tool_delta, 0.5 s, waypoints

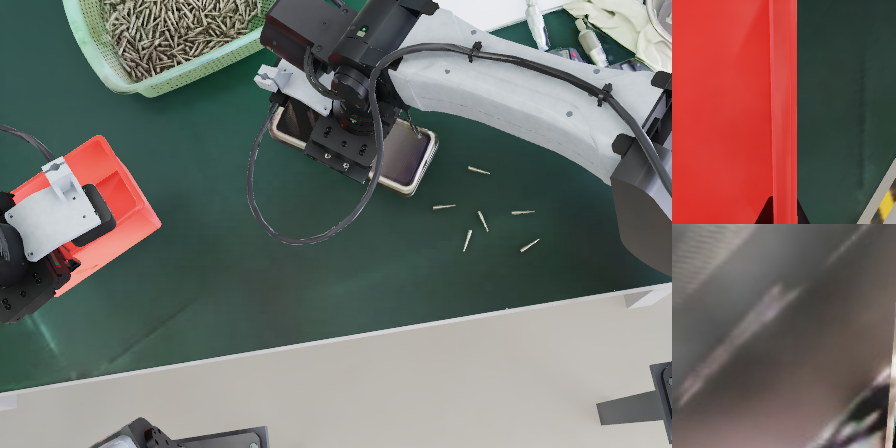R -83 766 318, -20 97 10, 45 0 89, 74. L -361 696 170, 17 97 16, 56 4 -83, 3. Camera 839, -13 95 27, 99 13 0

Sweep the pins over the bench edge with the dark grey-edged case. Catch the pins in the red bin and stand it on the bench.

R462536497505500470485 L573540515498500508497
